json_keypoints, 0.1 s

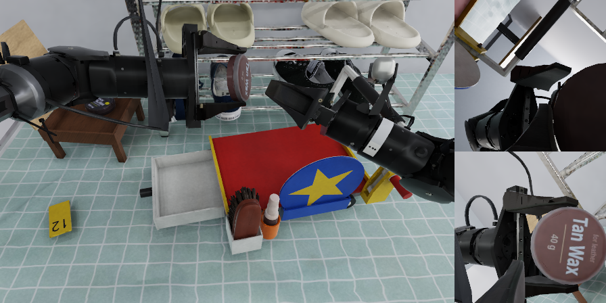R 362 -43 291, 59 80 13, 71 -44 -55, 97. L 391 31 296, 25 -95 -19, 62 1 78, 72. Camera 6 48 538, 69 0 -72, -1 -100 -1
{"right": {"points": [291.9, -139.3, 275.9, 320.5, -17.7, 322.9, 404.0, -68.9, 259.0]}, "left": {"points": [361.0, 144.8, 319.5, 419.4, 31.1, 332.2, 362.2, 30.6, 260.7]}}

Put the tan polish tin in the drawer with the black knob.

{"right": {"points": [288.5, -131.3, 272.4, 310.6, -9.4, 322.9, 397.1, -54.8, 256.5]}, "left": {"points": [357.4, 145.1, 320.1, 403.4, 31.5, 318.0, 372.2, 30.5, 279.0]}}
